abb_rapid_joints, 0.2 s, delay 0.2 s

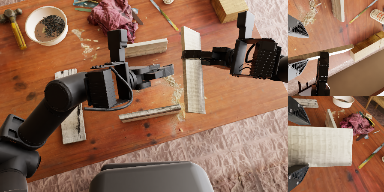R joints -32 -56 27 -102 -135 53 -42, 479 -152 156, 35 59 -73, 5 -79 -62, 83. L joints -31 30 -36 -125 123 38 66, 415 -53 223, 45 -64 -62, -24 -76 61, 47. Camera 150 -1 868, 27 2 -96, 0 -100 -2
T_ROB_R: MoveAbsJ [-32.1,-55.5,27.1,-101.7,-135.4,52.6,-42.5], vmax, fine, tool0;
T_ROB_R: g_MoveTo 83.4;
T_ROB_L: MoveAbsJ [-31.4,30.2,-35.6,-125.3,123.3,37.6,66.3], vmax, fine, tool0;
T_ROB_L: g_MoveTo 47.3;

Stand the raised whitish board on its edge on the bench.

T_ROB_R: MoveAbsJ [-28.2,-55.1,23.8,-103.7,-136.1,50.8,-36.2], vmax, fine, tool0;
T_ROB_R: g_MoveTo 68.2;
T_ROB_L: MoveAbsJ [-21.7,22.6,-37.8,-134.0,114.3,23.4,74.6], vmax, fine, tool0;
T_ROB_L: g_MoveTo 48.3;
